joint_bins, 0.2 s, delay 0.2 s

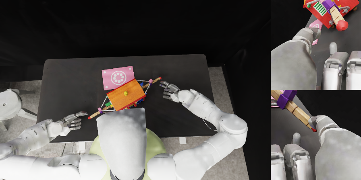R joints 76 -60 -22 86 42 -1 -15, 490 -217 95, 54 84 0, 6 -5 100, 30, tips -42 -73 200, -38 -109 198, -20 -74 103, 1 -77 96, 20 -84 87. L joints 123 -81 -84 104 19 19 -5, 306 263 95, 30 -95 1, 1 0 -100, 29, tips -46 73 199, -43 111 199, -20 74 102, 0 76 96, 18 82 86. Camera 58 -20 1217, 33 -2 -94, -3 -100 1

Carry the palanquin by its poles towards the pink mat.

128 128 128 127 125 128 130 86 128 128 128 128 128 128 128 128 128 128 128 128 128 128 128 128 128 128 128 128 128 128 85 128 128 128 128 128 128 128 128 128 128 128 128 128 128 128
